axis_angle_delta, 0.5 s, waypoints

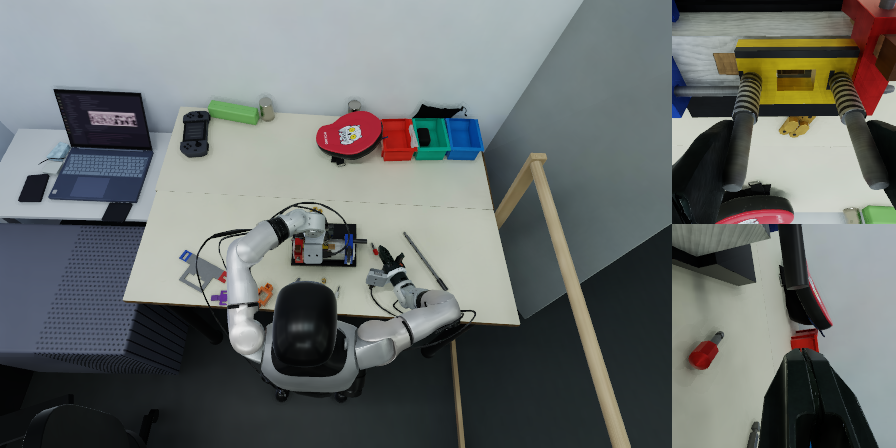R 331 -186 80, 90 42 -13, 20 -13 97, 0. L 337 14 136, 26 1 -97, -2 100 0, 70. Camera -155 -40 1126, 48 0 -88, 3 -100 2

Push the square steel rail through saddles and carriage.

right position: -0.4 -2.2 -0.2; rotation: 0.36 0.80 -0.48 12.3; gripper: 5.3
left position: 0.0 0.0 0.0; rotation: 0.21 0.84 -0.50 0.1; gripper: 2.9
